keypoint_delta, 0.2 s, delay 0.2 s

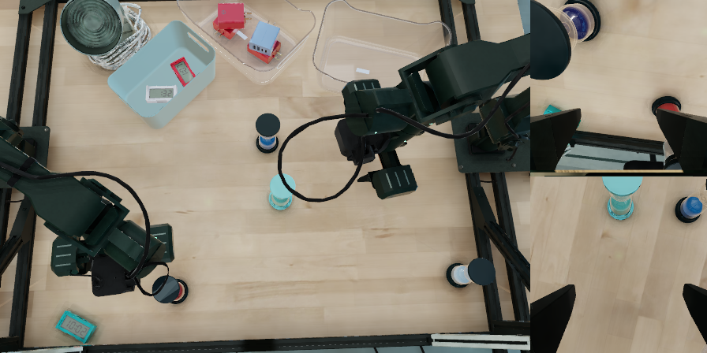R 157 737 246, -33 94 -8, -26 -1 96, 79. L -238 828 74, -3 96 -27, 99 7 14, 79. Camera 909, 1 96 27, 100 -1 0

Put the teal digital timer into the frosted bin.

R500500500502500495499500504 L435518431473484429474497527
